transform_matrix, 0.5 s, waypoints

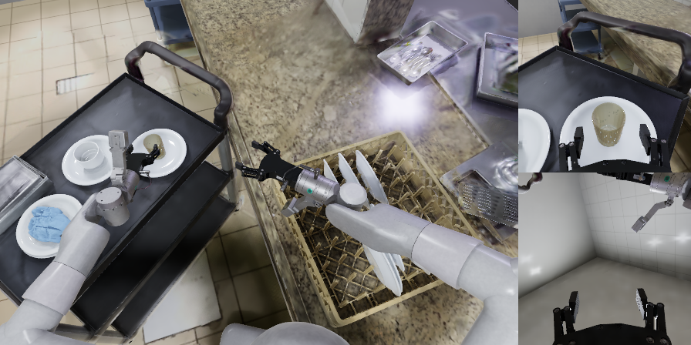R 501 172 364, 30 95 -4, -94 31 15, 70. L 563 527 189, 91 19 -38, 21 -98 2, 69. Camera 92 61 1041, 48 10 -87, 21 -98 0
right matrix: -0.157 -0.940 0.303 0.501 0.006 0.306 0.952 0.172 -0.988 0.151 -0.042 0.364; gripper: 0.070
left matrix: 0.366 0.211 0.906 0.563 0.095 -0.977 0.190 0.527 0.926 0.016 -0.378 0.189; gripper: 0.069

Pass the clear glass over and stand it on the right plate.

done
